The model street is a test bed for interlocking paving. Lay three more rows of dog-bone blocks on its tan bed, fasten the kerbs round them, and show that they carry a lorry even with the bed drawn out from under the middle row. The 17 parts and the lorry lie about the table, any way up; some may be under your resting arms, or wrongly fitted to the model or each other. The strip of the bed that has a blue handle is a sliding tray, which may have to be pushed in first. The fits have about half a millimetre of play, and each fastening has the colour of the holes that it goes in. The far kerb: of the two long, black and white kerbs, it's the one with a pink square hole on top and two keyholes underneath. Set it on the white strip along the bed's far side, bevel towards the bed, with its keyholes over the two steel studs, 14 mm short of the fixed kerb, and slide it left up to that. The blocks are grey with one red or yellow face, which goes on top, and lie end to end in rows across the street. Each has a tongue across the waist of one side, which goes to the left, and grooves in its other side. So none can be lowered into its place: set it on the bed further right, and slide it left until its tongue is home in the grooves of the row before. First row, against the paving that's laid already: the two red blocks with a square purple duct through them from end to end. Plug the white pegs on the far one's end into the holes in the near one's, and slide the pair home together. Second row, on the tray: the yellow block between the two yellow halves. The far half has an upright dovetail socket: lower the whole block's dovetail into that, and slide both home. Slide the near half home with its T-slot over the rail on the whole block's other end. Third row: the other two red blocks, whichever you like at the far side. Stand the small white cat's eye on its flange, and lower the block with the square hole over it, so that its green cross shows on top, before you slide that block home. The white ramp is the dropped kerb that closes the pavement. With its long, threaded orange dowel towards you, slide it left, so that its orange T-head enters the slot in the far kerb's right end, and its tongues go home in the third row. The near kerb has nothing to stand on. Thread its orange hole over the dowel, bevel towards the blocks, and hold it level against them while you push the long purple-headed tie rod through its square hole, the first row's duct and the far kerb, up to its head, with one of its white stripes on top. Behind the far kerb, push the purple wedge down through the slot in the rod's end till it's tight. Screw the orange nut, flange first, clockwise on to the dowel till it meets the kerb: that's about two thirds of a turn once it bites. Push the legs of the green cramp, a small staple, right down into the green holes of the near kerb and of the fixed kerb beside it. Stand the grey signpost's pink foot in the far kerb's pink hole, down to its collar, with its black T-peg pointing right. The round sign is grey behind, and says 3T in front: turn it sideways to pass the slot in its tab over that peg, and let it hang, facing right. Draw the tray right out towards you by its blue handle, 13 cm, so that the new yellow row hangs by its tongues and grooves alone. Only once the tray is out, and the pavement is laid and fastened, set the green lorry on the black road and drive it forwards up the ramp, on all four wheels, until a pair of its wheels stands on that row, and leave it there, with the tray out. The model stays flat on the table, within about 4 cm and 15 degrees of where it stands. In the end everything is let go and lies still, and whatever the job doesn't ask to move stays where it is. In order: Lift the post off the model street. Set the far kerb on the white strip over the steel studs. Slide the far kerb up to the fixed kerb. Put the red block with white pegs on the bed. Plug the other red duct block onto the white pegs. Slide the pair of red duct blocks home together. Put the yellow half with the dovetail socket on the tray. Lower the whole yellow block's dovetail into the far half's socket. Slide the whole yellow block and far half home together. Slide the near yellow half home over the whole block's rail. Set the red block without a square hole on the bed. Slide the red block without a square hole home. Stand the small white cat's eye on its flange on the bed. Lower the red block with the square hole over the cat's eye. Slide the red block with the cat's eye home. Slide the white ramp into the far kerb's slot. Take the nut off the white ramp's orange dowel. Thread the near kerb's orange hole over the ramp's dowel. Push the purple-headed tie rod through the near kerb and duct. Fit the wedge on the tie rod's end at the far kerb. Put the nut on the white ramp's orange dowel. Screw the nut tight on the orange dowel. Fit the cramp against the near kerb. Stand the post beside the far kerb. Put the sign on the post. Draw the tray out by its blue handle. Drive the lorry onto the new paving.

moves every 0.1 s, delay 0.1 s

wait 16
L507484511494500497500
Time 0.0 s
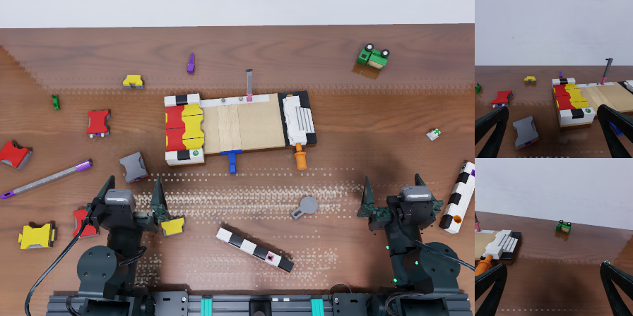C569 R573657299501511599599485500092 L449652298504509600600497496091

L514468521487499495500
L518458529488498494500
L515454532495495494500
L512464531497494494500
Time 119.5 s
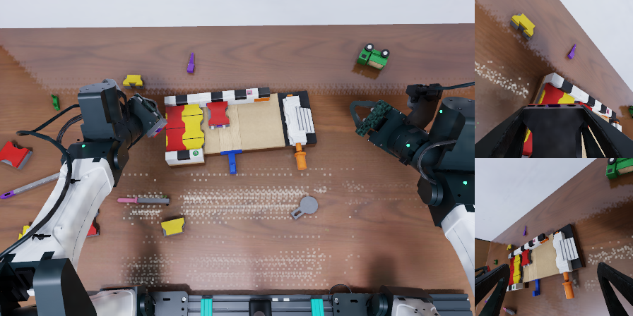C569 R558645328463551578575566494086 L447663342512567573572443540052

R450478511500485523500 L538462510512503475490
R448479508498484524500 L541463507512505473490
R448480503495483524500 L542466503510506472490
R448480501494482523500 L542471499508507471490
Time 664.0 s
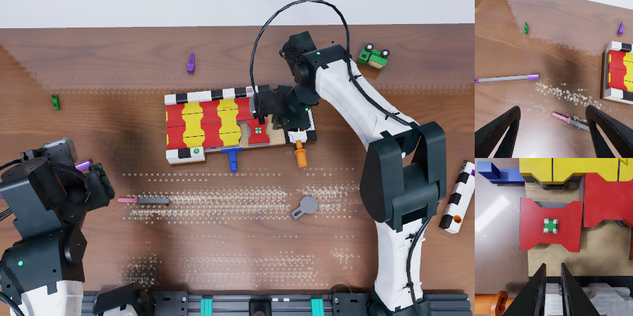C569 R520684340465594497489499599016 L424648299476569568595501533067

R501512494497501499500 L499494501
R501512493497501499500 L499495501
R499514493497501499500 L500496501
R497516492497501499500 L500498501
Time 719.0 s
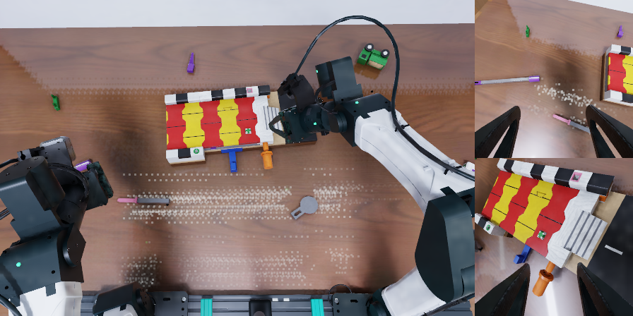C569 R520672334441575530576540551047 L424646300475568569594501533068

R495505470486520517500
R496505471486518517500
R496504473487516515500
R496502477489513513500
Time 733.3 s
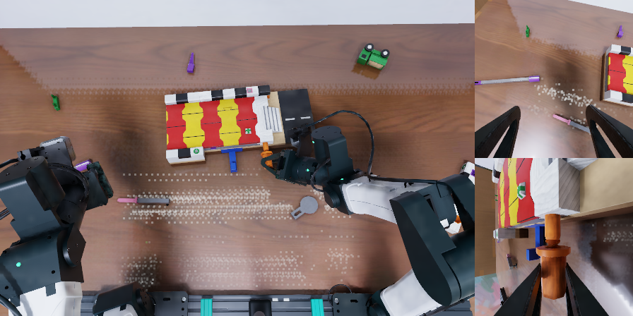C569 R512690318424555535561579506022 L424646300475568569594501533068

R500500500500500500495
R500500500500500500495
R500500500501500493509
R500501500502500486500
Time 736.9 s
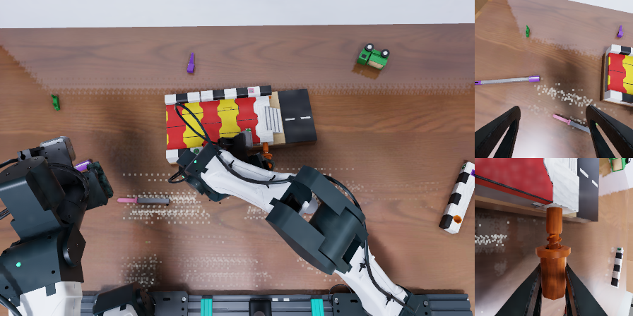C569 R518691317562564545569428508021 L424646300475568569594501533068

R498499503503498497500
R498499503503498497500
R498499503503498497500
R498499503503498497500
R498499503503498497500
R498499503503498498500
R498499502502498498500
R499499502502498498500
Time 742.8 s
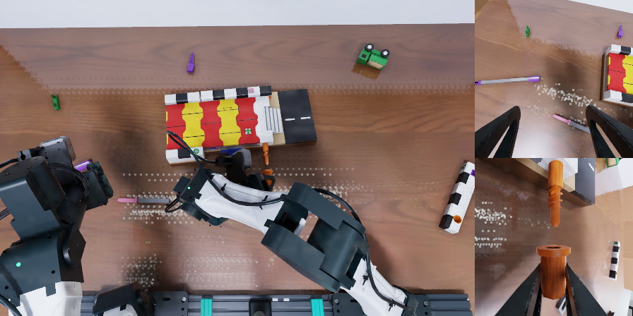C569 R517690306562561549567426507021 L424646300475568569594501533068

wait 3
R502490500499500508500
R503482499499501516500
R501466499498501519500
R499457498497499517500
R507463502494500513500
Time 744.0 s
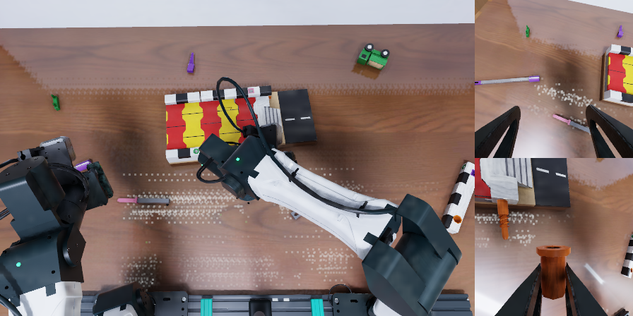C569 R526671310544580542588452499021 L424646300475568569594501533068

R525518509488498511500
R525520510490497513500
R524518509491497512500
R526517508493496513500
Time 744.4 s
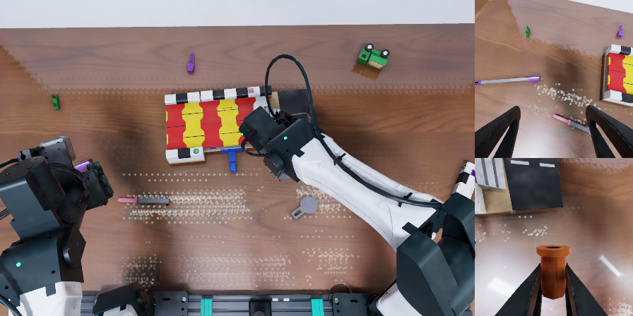C569 R537676315534588534594465497021 L424646300475568569594501533068

R526517509495495515500
R525515507496494514500
R526513506499492514500
R526512506502491514500
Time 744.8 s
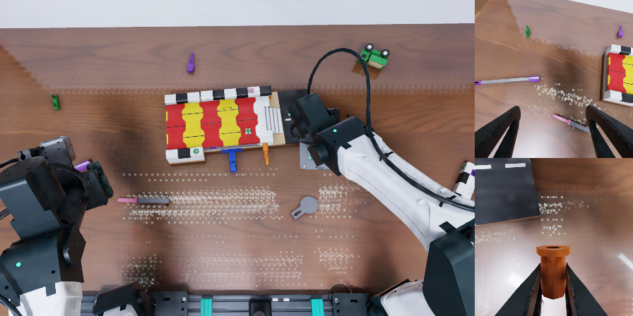C569 R549680319520592533598481493021 L424646300475568569594501533068

R525510505502491513500
R521515504503490511500
R515520503503489510500
R512522500502489508500
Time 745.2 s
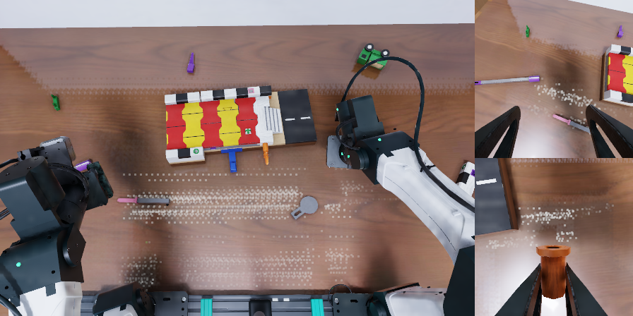C569 R560683322508591541600495493021 L424646300475568569594501533068

R504516499501490506500
R497514500500491504500
R492514501500493502500
R493515501499494501500
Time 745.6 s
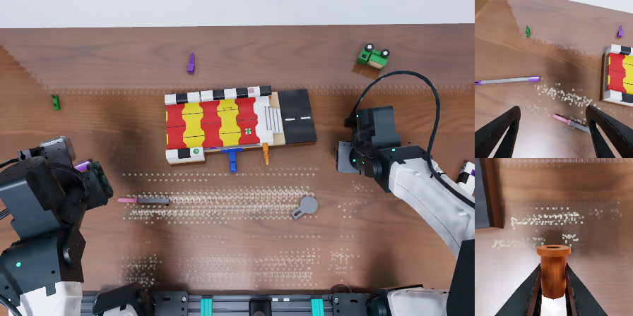C569 R564688322502590543600500497021 L424646300475568569594501533068

R494517499498495501500
R495519499497495500500
R495521498496496500500
R495522497496496500500
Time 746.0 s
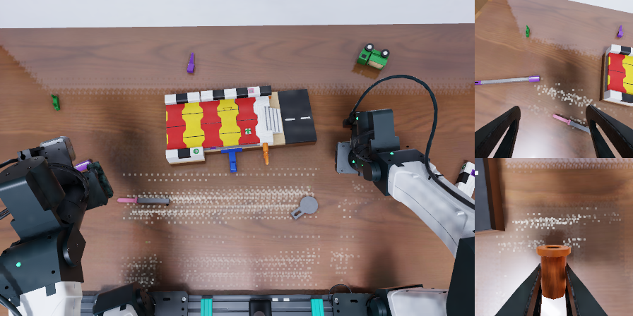C569 R563689322501589545600500498021 L424646300475568569594501533068

R495522497496496500500
R495520498496496500500
R495517498496496500500
R496514498496496500500
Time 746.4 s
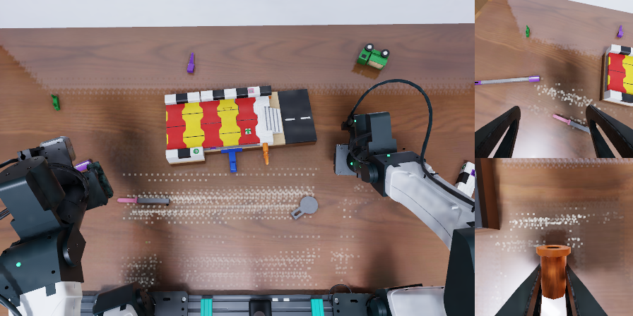C569 R564692322501589545600500498021 L424646300475568569594501533068

R496513498497496500500
R496513498497496500500
R495513498497496500500
R495512498497496500500
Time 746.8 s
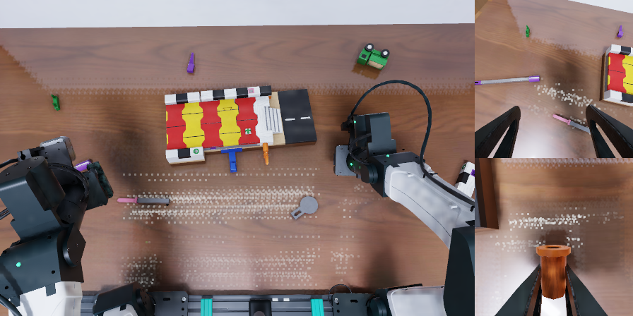C569 R564692322501589545600500498021 L424646300475568569594501533068

R495512498497496500500
R496512498496496500500
R496512499497496500500
R496511499497496500500
R495511499497496500500
R495511499497496500500
R495511499497496500500
R495511499497496500500
R496512499497496500500
R496509499497497500500
R497506499498497500500
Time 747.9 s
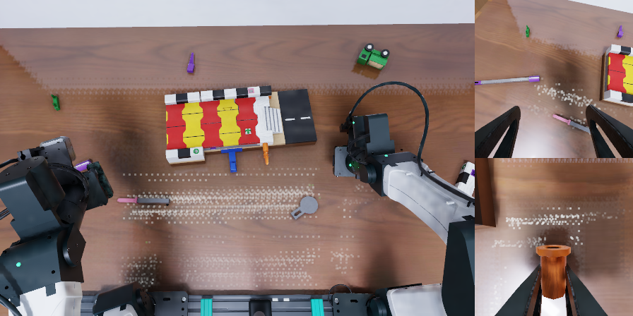C569 R563694322500590544600500499021 L424646300475568569594501533068

R497503500
R497503500
R497503500
R497503500
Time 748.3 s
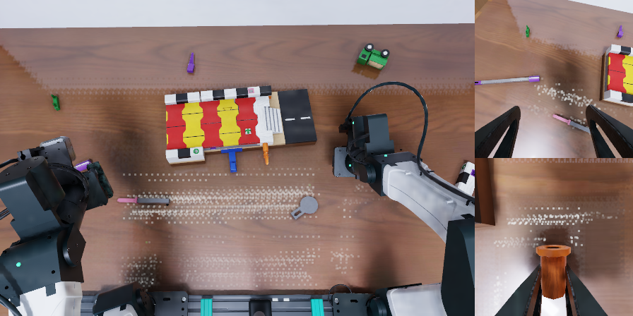C569 R563695322500590543600500500021 L424646300475568569594501533068

R497503500
R497502500
R498501501
R498500501
R498500501
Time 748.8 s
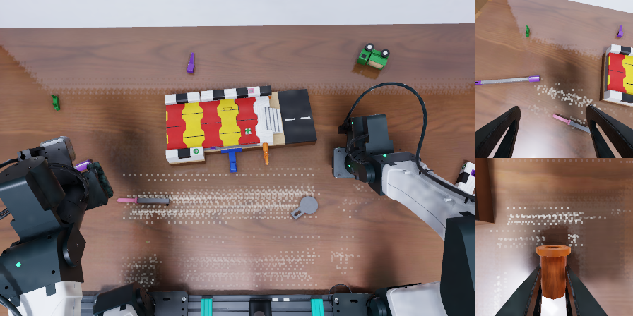C569 R563696321499591542600500501021 L424646300475568569594501533068

R498499502
R498499502
R498499502
R498499502
R498499502
R499499502
R498501502
R498504502
R498506502
R498504500
R499503499
R499502498
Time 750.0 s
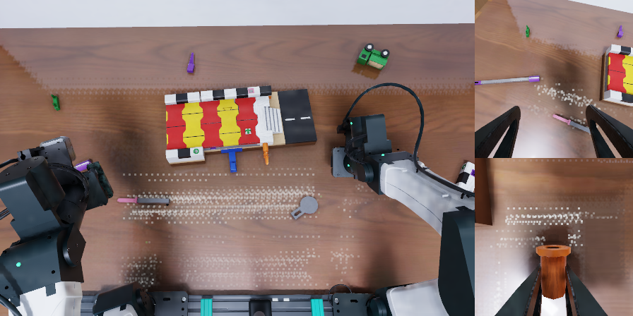C569 R563697322499591543600500501021 L424646300475568569594501533068

R499502498
R499502498
R499502498
R499502498
R499502498
R499502498
hold
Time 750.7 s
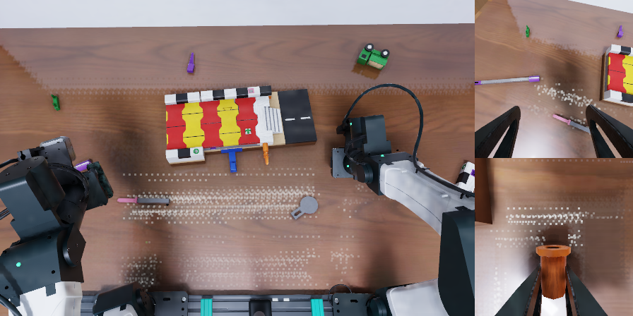C569 R563697322499591542600500502021 L424646300475568569594501533068

hold
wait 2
R500500500500501500522
R500500500500501500522
R501500500500501500511
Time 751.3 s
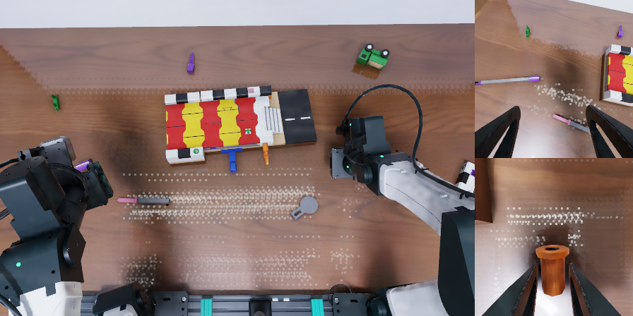C569 R562697321499591542600500502037 L424646300475568569594501533068

hold
hold
hold
R501488498
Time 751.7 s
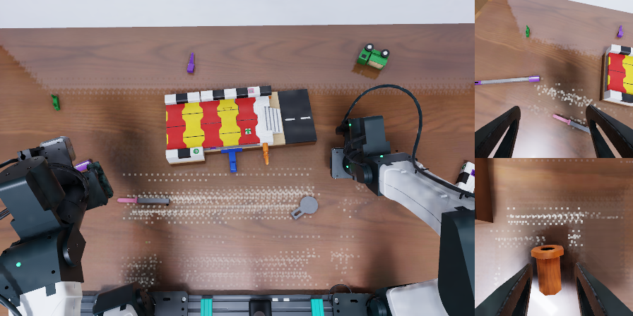C569 R562697321499591542600500502042 L424646300475568569594501533068

R501475495
R502461496
R502449504506501501500
R515444511509504502523
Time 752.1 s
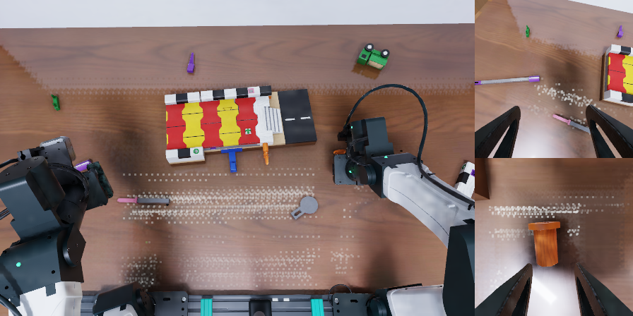C569 R563694315500593536600499502042 L424646300475568569594501533068

R530445511509507502523
R540454508508509501511
R542461507508508500500
R538466505507507500500
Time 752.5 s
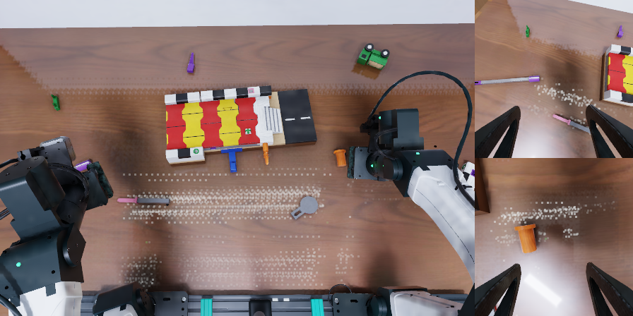C569 R572683315502592538600501493065 L424646300475568569594501533068

R538468501507506500500
R538467499507506500500
R537467498507506499500
R537471496508507499500
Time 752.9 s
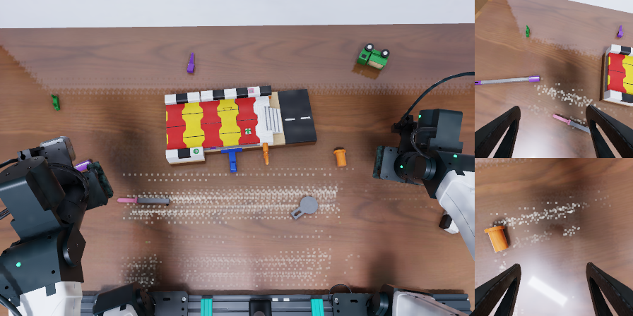C569 R585679312505592538598501483065 L424646300475568569594501533068

R539474493508507498500
R537478490507507498500
R536486486505506498500
R535493482504507499500
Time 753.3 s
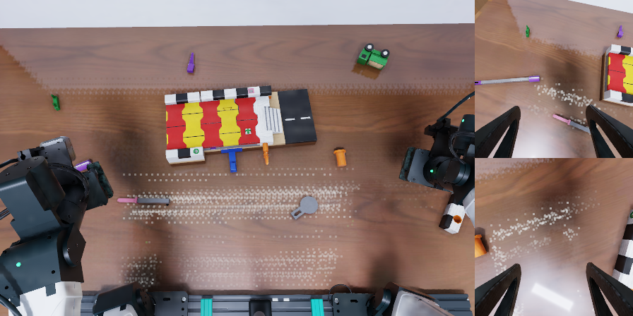C569 R597674308511590542596501472065 L424646300475568569594501533068

R530497481504506499500
R529502480504506499500
R529505479504506498500
R525505481503505498500
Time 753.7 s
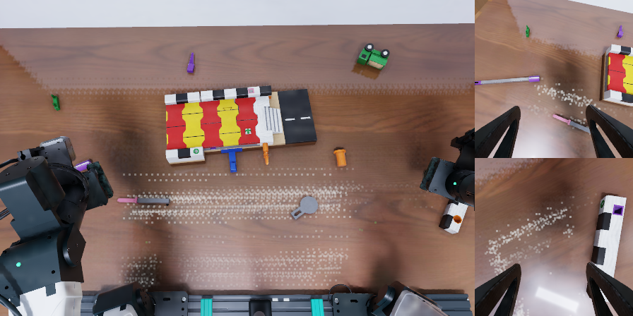C569 R608676302515589542593502462065 L424646300475568569594501533068

R523506479503505498500
R522506479504505498500
R521506478504505498500
R512501487503502498500
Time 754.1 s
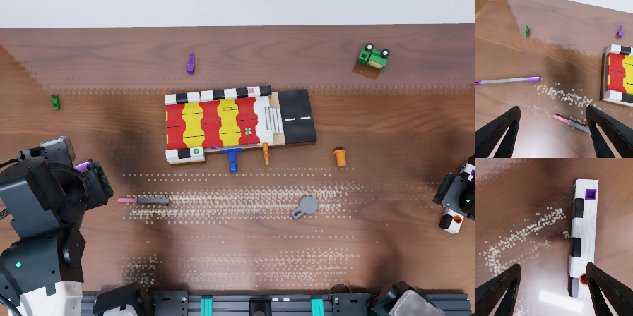C569 R616681294520589542589502454065 L424646300475568569594501533068

R509499489503501498500
R509498490503502497500
R510499488503503497500
R509499490503502498500
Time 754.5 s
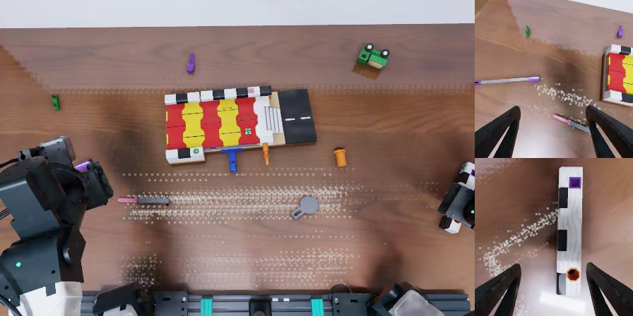C569 R619684290522588541587501451065 L424646300475568569594501533068

R508498491503502498500
R507497493503501498500
R506497493503501498500
R506496494503501498500
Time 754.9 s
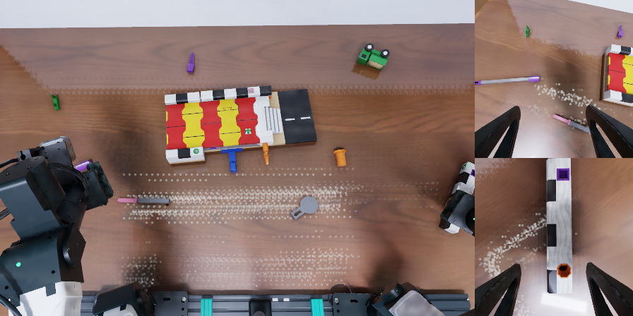C569 R621685287524588541586501449065 L424646300475568569594501533068

R506496494502501498500
R505495496502501498500
R504494498502500498500
R503494499502500498500
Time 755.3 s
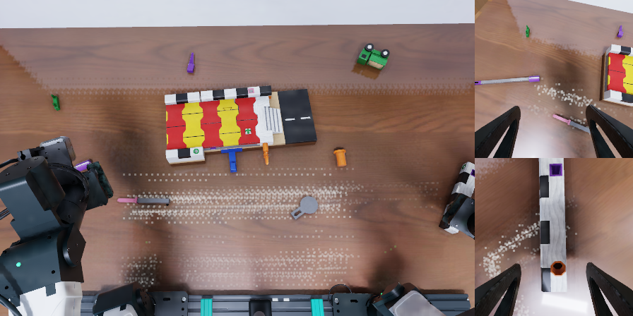C569 R622686285524588541585501447065 L424646300475568569594501533068

R503494499502500498500
R503494499503500498500
R503494499502500498500
R503493499
R503493500
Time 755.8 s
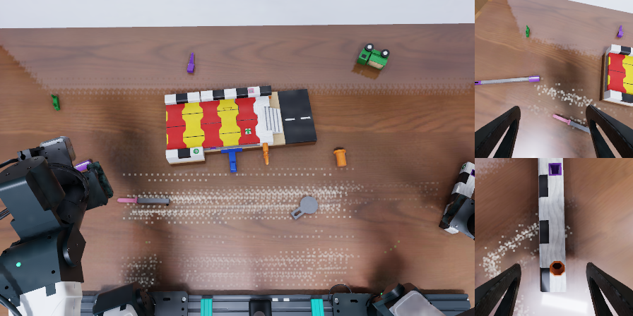C569 R622686285524588541585501448065 L424646300475568569594501533068

R503493500
R503493500
R503493500
R503493500
R503493500
R502495500
R501497500
R500498500
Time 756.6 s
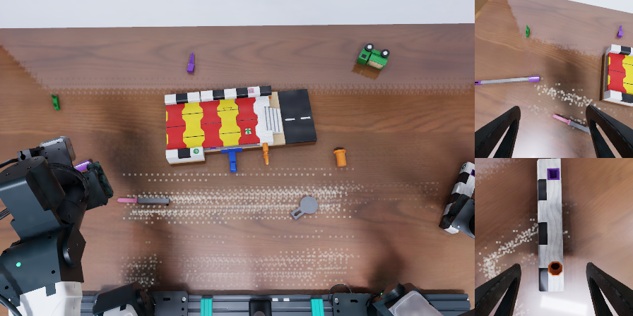C569 R623685285526587542585500448065 L424646300475568569594501533068

R500498500
R500498500
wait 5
R502507507
R504515513501499500500
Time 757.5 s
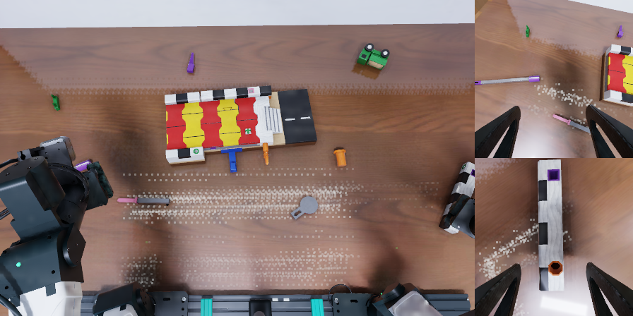C569 R623685285526586543585500448065 L424646300475568569594501533068

R503516511
R497522508498499504500
R497521509498500504500
R497521508499500504500
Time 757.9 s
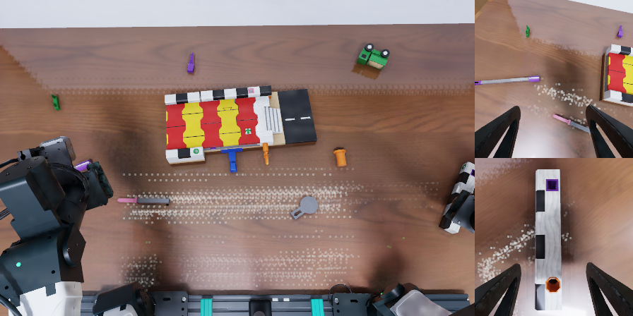C569 R626687288527585545586500449065 L424646300475568569594501533068

R497519507499501503500
R497517506
R495517504498501503500
R495516502498501503500
